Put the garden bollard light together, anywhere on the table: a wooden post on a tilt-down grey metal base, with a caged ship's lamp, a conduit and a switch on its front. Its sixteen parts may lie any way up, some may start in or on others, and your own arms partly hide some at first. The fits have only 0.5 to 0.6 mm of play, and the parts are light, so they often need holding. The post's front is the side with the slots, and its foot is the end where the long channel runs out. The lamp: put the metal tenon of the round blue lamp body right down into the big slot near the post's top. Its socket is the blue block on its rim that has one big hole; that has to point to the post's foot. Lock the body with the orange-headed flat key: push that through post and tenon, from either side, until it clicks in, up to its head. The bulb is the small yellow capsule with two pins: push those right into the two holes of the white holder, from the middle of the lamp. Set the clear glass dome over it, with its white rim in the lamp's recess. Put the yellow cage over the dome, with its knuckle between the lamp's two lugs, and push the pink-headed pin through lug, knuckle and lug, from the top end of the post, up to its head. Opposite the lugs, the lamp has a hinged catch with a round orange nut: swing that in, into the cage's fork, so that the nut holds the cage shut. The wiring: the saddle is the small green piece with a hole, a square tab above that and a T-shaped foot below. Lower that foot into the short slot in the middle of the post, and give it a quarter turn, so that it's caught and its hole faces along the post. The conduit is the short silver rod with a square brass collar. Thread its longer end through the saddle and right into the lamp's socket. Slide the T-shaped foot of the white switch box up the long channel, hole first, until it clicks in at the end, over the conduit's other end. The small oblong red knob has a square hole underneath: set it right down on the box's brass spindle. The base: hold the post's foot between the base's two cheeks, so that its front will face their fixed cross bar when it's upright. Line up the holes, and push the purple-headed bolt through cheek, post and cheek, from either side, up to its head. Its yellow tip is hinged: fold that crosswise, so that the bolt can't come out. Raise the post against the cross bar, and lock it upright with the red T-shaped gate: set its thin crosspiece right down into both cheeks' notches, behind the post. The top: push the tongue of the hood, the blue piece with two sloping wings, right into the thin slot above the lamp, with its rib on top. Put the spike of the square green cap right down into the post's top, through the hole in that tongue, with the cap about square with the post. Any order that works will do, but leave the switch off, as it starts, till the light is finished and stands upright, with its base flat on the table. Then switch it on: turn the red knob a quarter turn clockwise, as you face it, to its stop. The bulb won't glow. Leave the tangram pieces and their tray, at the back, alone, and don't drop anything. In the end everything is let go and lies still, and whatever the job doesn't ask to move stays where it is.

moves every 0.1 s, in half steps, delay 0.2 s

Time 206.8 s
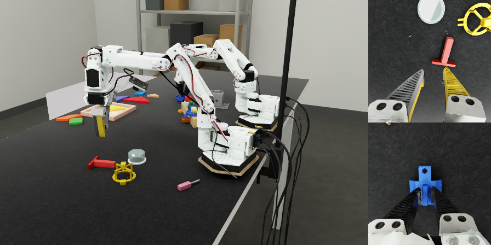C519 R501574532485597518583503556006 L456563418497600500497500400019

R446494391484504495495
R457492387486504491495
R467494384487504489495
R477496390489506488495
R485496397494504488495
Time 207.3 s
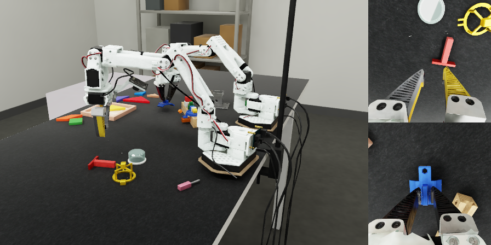C519 R488573506492600503587506550006 L456563418497600500497500400019

R492510432496502493495
R495524464
R497520486
R497510490
R496504493
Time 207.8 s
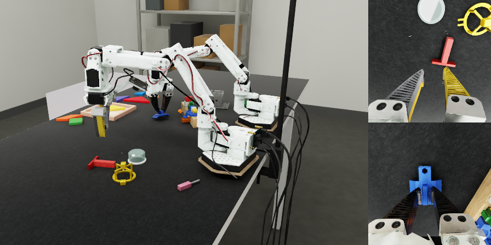C519 R486576489500600499588501547006 L456563418497600500497500400019

R496500493
R496502493
R496502493
R498500492
R497500495
R498500496
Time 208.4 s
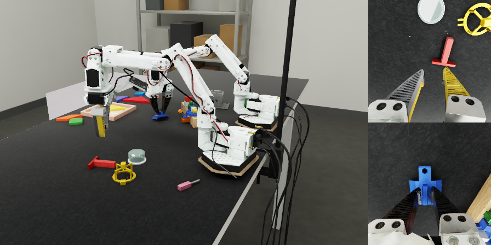C519 R486576489499600499589501546006 L456563418497600500497500400019

hold
hold
R499498498500500500514
R497494495500498500512
R494496497500498500509
R495498498
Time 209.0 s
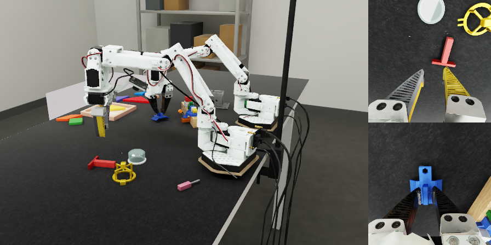C519 R485576488499600499588501547012 L456563418497600500497500400019

hold
hold
hold
hold
R503482510501490502500
R503464519502480504500
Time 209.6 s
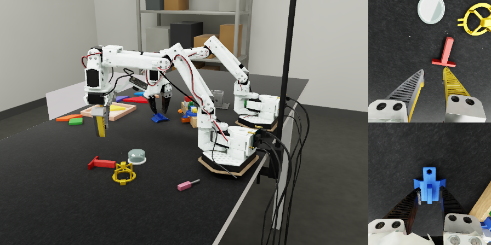C519 R484576487499600499588502548017 L456563418497600500497500400019

R509470534503452505500
R514486545503428505500
R520492548503422501500
R521492545503420501500
R523490544503422501500
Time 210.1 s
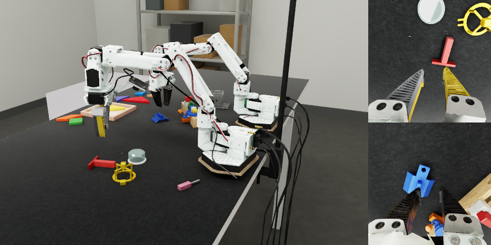C519 R487571492499600499559501580017 L456563418497600500497500400019

R524492542503422501500
R523492540504420503500
R524492537504420503500
R527490535503422501500
R528492533503422501500
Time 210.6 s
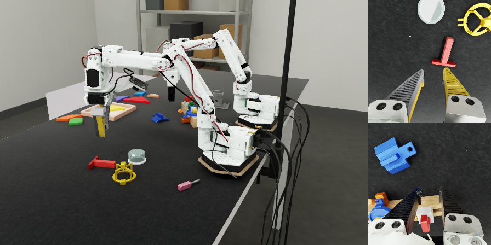C519 R492569502500600500476500597017 L456563418497600500497500400019

R531492529503420501500
R533492528503422501500
R532492526504422503500
R533492524504420503500
R538494521503420501500
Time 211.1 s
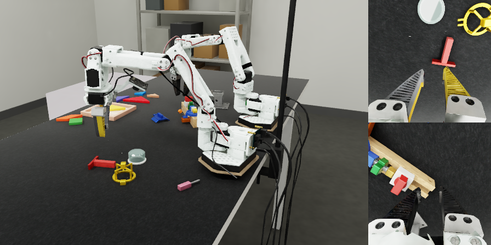C519 R498568508499600500418500558017 L456563418497600500497500400019

R539494518503422501500
R538494516503422501500
R540492515504422500500
R543494514504420500500
R545494513503420501500
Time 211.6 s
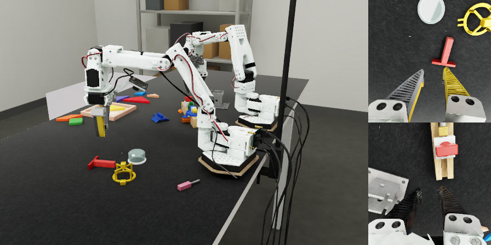C519 R507566511499600500402499482017 L456563418497600500497500400019

R547494512503422501500
R548494509503422501500
R546494506502428499500
R542494503499434498500
R535496502499452498500
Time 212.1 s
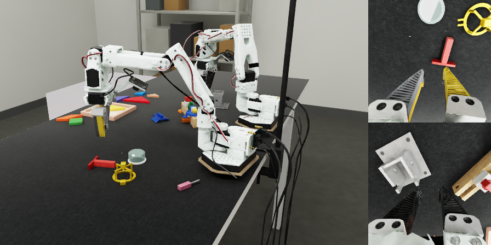C519 R517565513498600500443499418017 L456563418497600500497500400019

R526496502500468500500
R516498501500484500500
R509500500
R506498499
R506500499
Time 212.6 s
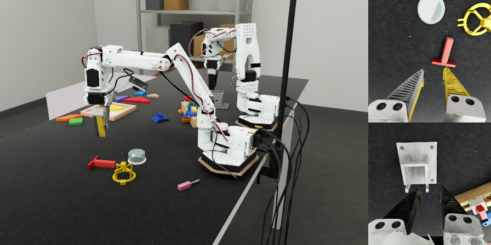C519 R523564514498600499474499403017 L457563418497600500497500400019

R505500502
R505500502
R504498503
hold
hold
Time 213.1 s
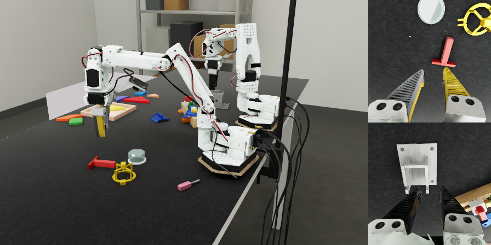C519 R523564514498600499474499403017 L457563418497600500497500400019

R512508501503500501500
R522516502505500502500
R514524502503500501500
R504526500497502499500
R497524495
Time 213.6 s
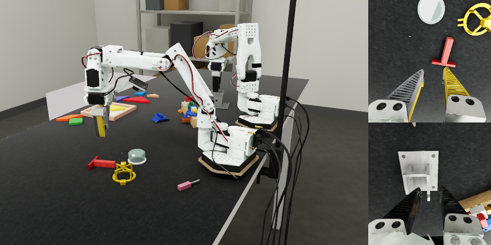C519 R526567514497600500474500403017 L457563418497600500497500400019

R494522492
R494514492500500500500
R494506492
R493502495
R494502497
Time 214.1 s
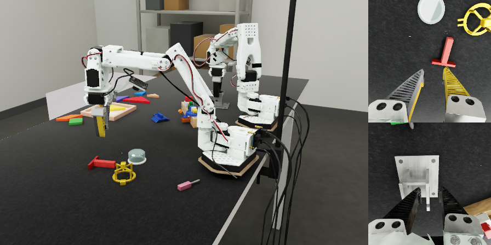C519 R526570513498600499475499403017 L457563418497600500497500400019

R496502500
R496502500
R495502498
R495502498
R496500500
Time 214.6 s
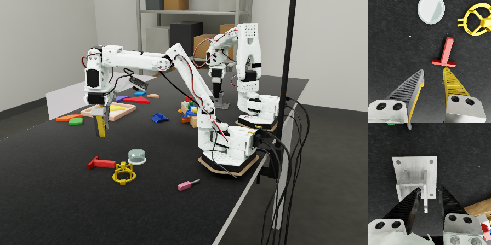C519 R526571513498600499475499403017 L457563418497600500497500400019

hold
hold
R498500501503500501483
R500500500501500502483
R499500498500500500493
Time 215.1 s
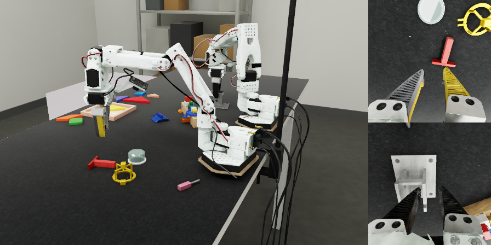C519 R526571513498600500475499403013 L457563418497600500497500400019

hold
hold
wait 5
R500482500 L498500517500524504520
R498466501 L493500535499550507520
R496474505 L492496554500574513513
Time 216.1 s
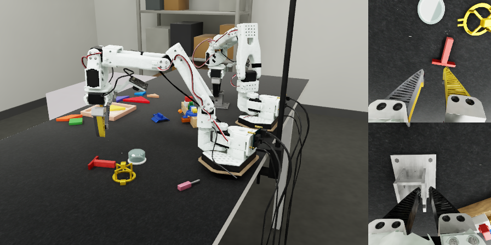C519 R526571512498600498475498403004 L457564418500600500494500400025

R493484513509500504497 L488496563502586521500
R499494507 L489496566501590524500
R499494507 L495496568499592523500
R498494505 L499496572499592523500
R498494505 L502494573499592525500
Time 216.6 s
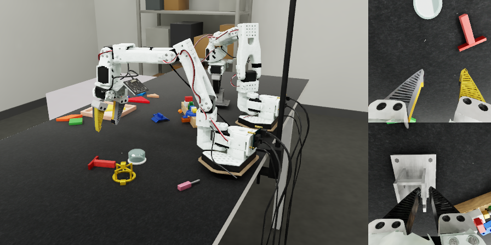C519 R526568512498600498475498403004 L457564433490599503426494433038

R498496505 L508492572499592528500
R498496505 L513492572499592528500
R499498503 L519492571497592529500
L522492572497590529500
L528492571497590529500
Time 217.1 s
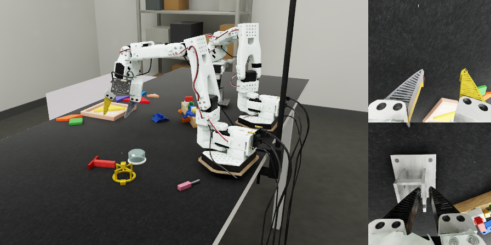C519 R525567512498600500475499403004 L461563451478597513404476513038

L533492568496590531500
L540492567497590533500
L543494566497588533500
L547494561498588535500
L551494559499588537500
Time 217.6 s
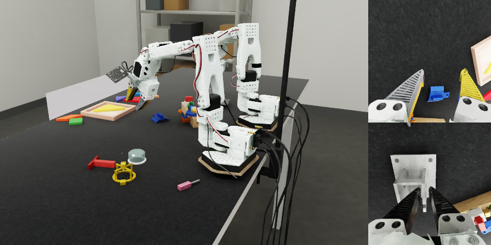C519 R525567512498600500475499403004 L470563466472593526446463576038

L554494553500586538500
L558494551501588540500
L561498547502586542500
L562500542502584544500
L564506537502584544500
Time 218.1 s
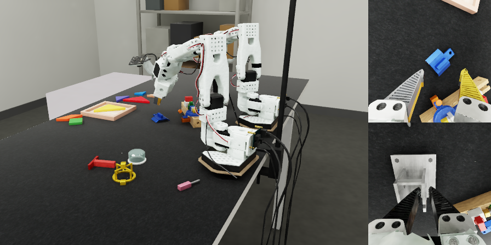C519 R525567512498600500475499403004 L487564480473585546539466586038

L567514533502582544500
L564518528505574540500
L558522521506568537500
L541526515504550529500
L531524511504534521500
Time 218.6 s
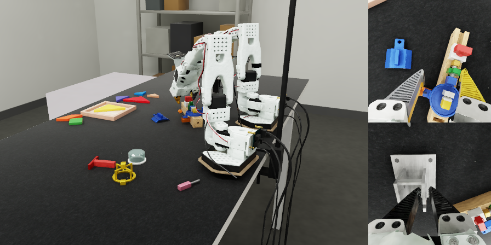C519 R525567512498600500475499403004 L502567486480577561591490541038

L515512508506516511500
L506502503504504503500
L501496506
L501496506
L501496506
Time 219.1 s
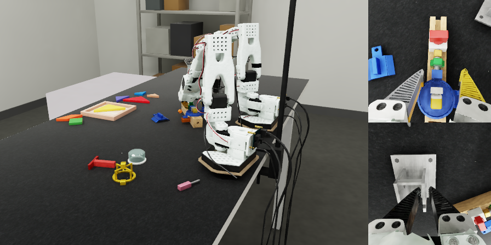C519 R525567513498600500475499403004 L507571487484575565597501523038

L501496506
L503496505
hold
hold
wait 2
L489504513504498503500
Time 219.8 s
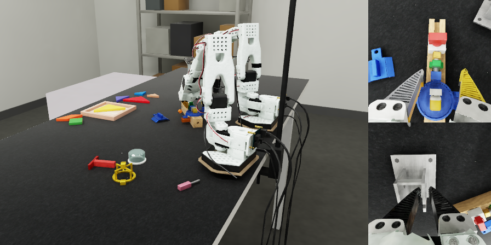C519 R525567513498600500475499403004 L507571488484574566598501522038

L474506525506494503500
L477508525504496503500
L485512519
L497514515502498499500
L505512518503500496500
L506508512
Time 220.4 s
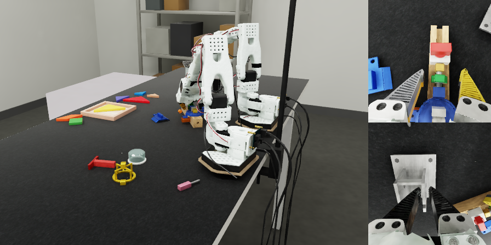C519 R525567513498600500475499403004 L505574493483572567597502522038

L506502508
L505500504
L500498504
L499498503
hold
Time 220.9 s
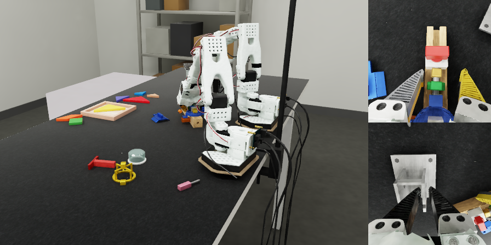C519 R525567513498600500475499403004 L506576495484572567598502521038

hold
L499498503502498499462
L499498503502498499462
L500500500500500500474
L498498501500498500476
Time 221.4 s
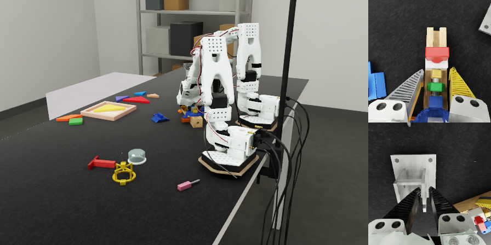C519 R525567513498600500475499403004 L506575495484572568598502521025

L500500500500500500476
L500500500500500500476
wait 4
R494498505500520500497 L499490503502500499490
R490494512500540500497 L498480505
R484494517498564501497 L509480500502504504490
R481496519496582502497 L516476501507510505490
R479496520496586502497 L522478495505512504490
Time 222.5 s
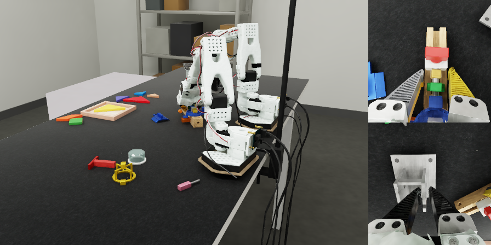C519 R524566515497600502453500412004 L506575495484572568598501522025

R480496522496588502497 L521482493502510504490
R482496521496586502497 L521480493502510504490
R482498518496586502497 L520480492499510503490
R484498517495588503497 L512486494499506503490
R484498517496588502497 L503488501
